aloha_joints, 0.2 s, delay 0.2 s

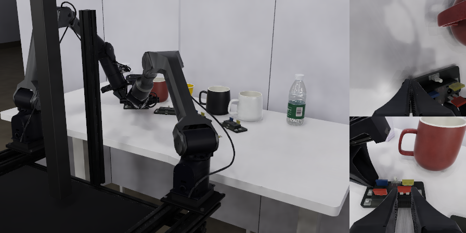R joints 55 140 -94 46 -28 -37, 408 188 33, 75 55 -37, 59 -81 -1, 16. L joints 0 109 -67 -22 35 -11, 412 264 19, 30 -21 -93, 38 -87 31, 0. Camera -826 -796 500, 79 53 -32, 56 -83 0
[0.002, 1.904, -1.165, -0.376, 0.619, -0.191, 0.00, 0.960, 2.443, -1.638, 0.797, -0.497, -0.653, 0.16]

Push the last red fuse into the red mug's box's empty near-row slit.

[0.002, 1.938, -1.139, -0.373, 0.626, -0.181, 0.00, 0.960, 2.445, -1.629, 0.797, -0.508, -0.647, 0.00]
